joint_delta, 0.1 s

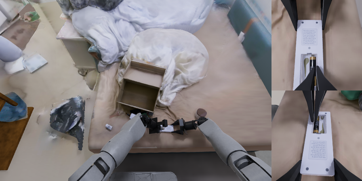R joints -14 -25 31 39 2 38 65, 448 -209 15, -1 85 -53, 100 1 1, 46. L joints 15 7 -45 -54 -23 1 48, 441 -120 27, -4 -66 -75, -100 6 0, 3. Torso joints -351. Base. Camera 161 61 976, 54 -1 -84, 0 -100 0

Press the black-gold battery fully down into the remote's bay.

R499501500495499494502487 L503500498504496502497501 B500500500
